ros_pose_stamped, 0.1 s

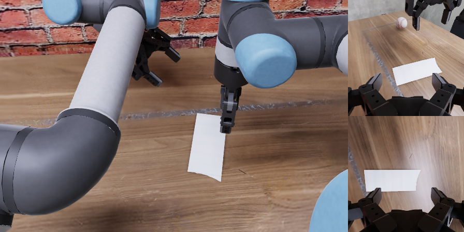R 603 -112 171, -5 2 -100, -96 27 6, 85. L 761 -6 157, -47 -70 -53, -83 56 0, 85. Camera 93 60 799, 63 -8 -77, -12 -99 0
right_pose: {position: {x: 0.6029, y: -0.1117, z: 0.1713}, orientation: {x: 0.605, y: -0.795, z: -0.024, w: 0.016}}
right_gripper: {position: 0.0847}
left_pose: {position: {x: 0.7614, y: -0.0059, z: 0.1575}, orientation: {x: 0.413, y: -0.771, z: 0.227, w: 0.428}}
left_gripper: {position: 0.0849}

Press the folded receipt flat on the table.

right_pose: {position: {x: 0.6050, y: -0.1145, z: 0.1715}, orientation: {x: 0.605, y: -0.796, z: -0.022, w: 0.017}}
right_gripper: {position: 0.0850}
left_pose: {position: {x: 0.7606, y: -0.0068, z: 0.1572}, orientation: {x: 0.413, y: -0.772, z: 0.227, w: 0.428}}
left_gripper: {position: 0.0850}
